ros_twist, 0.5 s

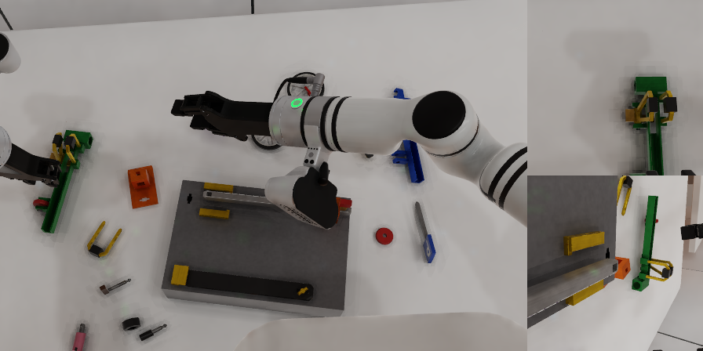R 474 86 124, 42 77 -48, 5 51 86, 32. L 426 285 85, 21 -6 -97, -22 -98 1, 23. Camera 87 33 753, 42 -4 -91, -10 -100 0

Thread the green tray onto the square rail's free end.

right_twist: {linear: {x: 0.000, y: 0.000, z: 0.000}, angular: {x: 0.00, y: 0.00, z: 0.00}}
right_gripper: {position: 0.033}
left_twist: {linear: {x: 0.046, y: -0.013, z: -0.082}, angular: {x: 0.00, y: 0.00, z: 0.00}}
left_gripper: {position: 0.023}
